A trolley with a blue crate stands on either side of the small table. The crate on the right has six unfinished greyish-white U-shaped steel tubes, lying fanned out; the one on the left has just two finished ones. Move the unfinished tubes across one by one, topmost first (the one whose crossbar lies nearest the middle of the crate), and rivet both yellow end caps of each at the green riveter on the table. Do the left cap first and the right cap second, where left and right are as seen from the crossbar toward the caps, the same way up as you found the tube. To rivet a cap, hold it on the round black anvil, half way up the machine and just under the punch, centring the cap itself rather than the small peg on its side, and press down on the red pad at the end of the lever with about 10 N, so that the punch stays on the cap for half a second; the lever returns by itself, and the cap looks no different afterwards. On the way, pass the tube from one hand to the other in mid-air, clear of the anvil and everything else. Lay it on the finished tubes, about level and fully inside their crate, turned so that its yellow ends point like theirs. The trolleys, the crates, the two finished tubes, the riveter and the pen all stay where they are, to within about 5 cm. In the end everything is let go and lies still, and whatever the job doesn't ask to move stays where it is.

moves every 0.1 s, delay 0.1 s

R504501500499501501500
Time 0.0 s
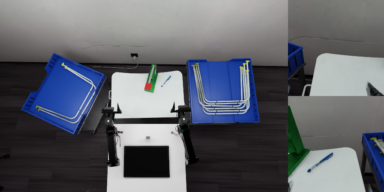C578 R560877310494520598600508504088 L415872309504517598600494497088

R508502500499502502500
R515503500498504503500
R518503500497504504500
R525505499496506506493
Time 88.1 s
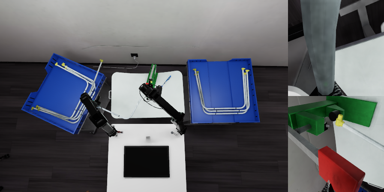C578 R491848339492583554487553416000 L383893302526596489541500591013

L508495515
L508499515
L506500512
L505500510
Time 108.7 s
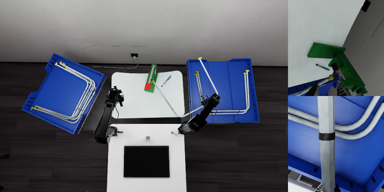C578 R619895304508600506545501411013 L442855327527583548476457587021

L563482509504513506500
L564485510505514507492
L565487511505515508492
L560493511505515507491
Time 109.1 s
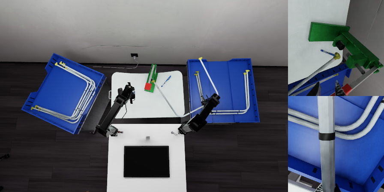C578 R620895304509599505544501410013 L467848332530583547496452588016

L554499510505515507495
L543502509505513507500
L537502508505511506500
L525501506504508504492
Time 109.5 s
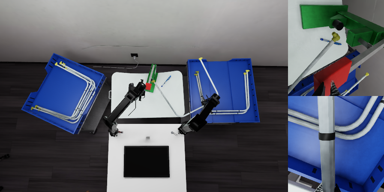C578 R620895304509600505544500410013 L487847336532583545516448584008

L518501505503506503492
L509500503502503502500
L504500502
hold
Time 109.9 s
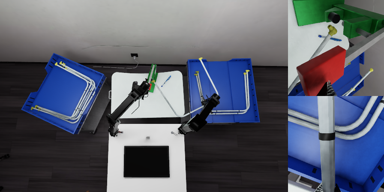C578 R620895304509600505544500410013 L493847337533583545522447582000

L502500501
L502500501
L502500501
hold
hold
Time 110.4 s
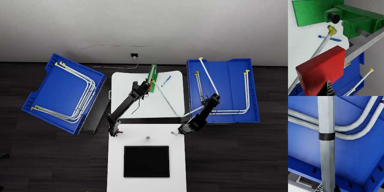C578 R620895304509599505544500410013 L493847337532583545523447582000

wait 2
R498500502
R497500504
R494500509
R492500512
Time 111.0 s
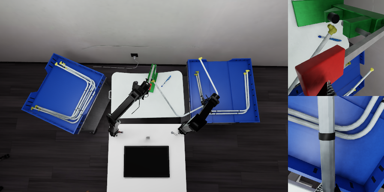C578 R619895305509600504544500410013 L493847337532583545523447581000

R491499514
R492499514
R494499510
R495499507
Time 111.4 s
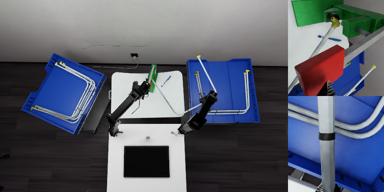C578 R616895310509599505544500410013 L493847338532583546523446581000

R497501503 L500507500
R499503501 L500513500
R500504500 L499525499
R500505500 L498532498
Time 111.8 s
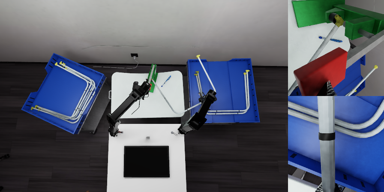C578 R615896311509599505544500410013 L493851338532583546523446581000

R500506500 L498539497
R500506500 L498539498
R500504500 L498535498
L497532498
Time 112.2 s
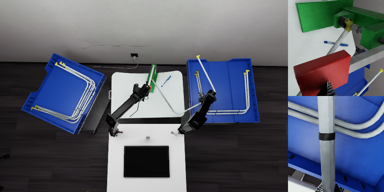C578 R615897311509600505543500410013 L493865337532583546523446581000

L497526497
L496527497497500502500
L495526495495501504500
L493526493494501505500
